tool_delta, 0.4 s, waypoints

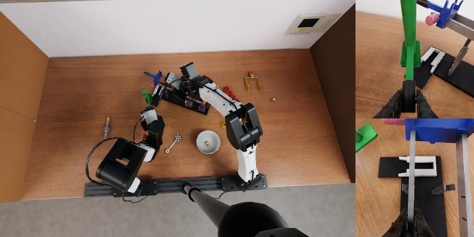R -22 845 426, -58 77 25, 39 -1 92, 5. L -129 859 321, -20 36 91, 97 -9 25, 13. Camera 949, 0 95 31, 100 0 0

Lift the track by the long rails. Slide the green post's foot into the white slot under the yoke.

R511495476503512500495 L494457525477490526487
